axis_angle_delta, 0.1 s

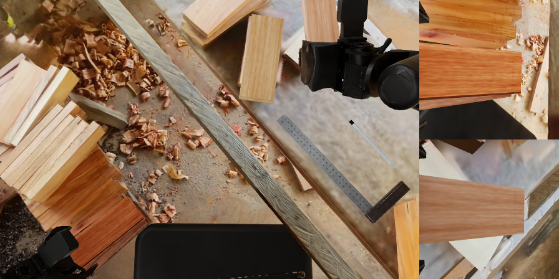R 554 -294 276, 57 -4 -82, -7 -100 0, 104. L 184 333 103, 26 -43 -86, -85 -52 0, 105. Camera 191 18 1119, 22 -3 -98, -12 -99 0

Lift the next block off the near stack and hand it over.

right position: -1.2 0.1 1.8; rotation: 0.14 -0.98 0.16 0.2; gripper: 10.4
left position: 0.4 -0.7 -1.3; rotation: -0.67 -0.28 -0.69 0.1
